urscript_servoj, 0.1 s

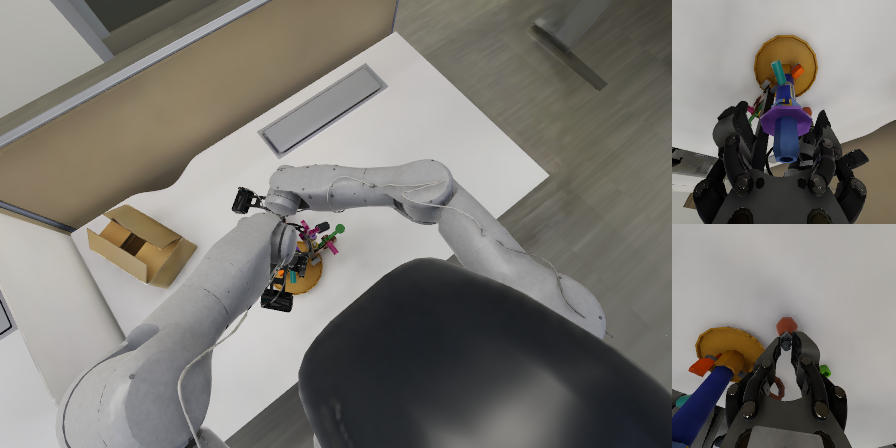R joints -3 -80 -14 -54 1 8 55, 546 -33 78, 21 17 -96, 63 -78 0, 14. L joints -42 -91 51 -92 126 -7 43, 387 25 186, 1 -2 -100, 73 69 -1, 82. Camera 189 17 1007, 24 -18 -95, -61 -79 0
servoj([-0.0588, -1.3935, -0.2520, -0.9401, 0.0232, 0.1340, 0.9571]) # right
rq_move(225) # right
servoj([-0.7262, -1.5957, 0.8897, -1.6031, 2.2073, -0.1292, 0.7541]) # left
rq_move(81) # left

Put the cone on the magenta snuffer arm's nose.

servoj([-0.0111, -1.3003, -0.2409, -1.0746, 0.0055, 0.1381, 0.9246]) # right
rq_move(255) # right
servoj([-0.7751, -1.5325, 0.9070, -1.7323, 2.2169, -0.1437, 0.7080]) # left
